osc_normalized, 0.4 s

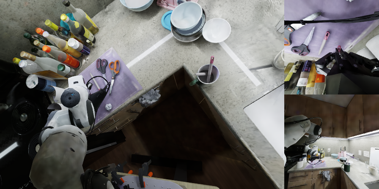R 582 345 41, 21 40 -89, -86 51 3, 12. Camera 450 -201 852, 14 26 -96, 3 -97 -26

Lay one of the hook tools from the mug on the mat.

[0.000, 0.002, -0.073, 0.001, -0.004, 0.001, 1.00]
